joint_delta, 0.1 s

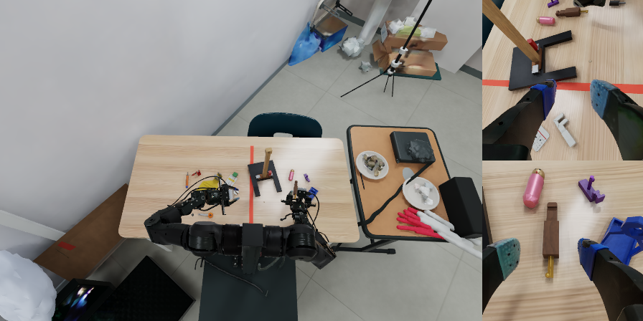R joints -3 33 -31 74 46 -20 7, 323 -238 58, 86 -9 -51, -10 -99 0, 50. L joints -26 -63 61 101 -17 -25 -11, 256 62 182, 31 -82 -48, -93 -16 -33, 31. Camera -160 24 1328, 46 2 -89, 4 -100 0

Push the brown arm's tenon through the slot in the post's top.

R507491501477499517510501 L500500500500500500500501
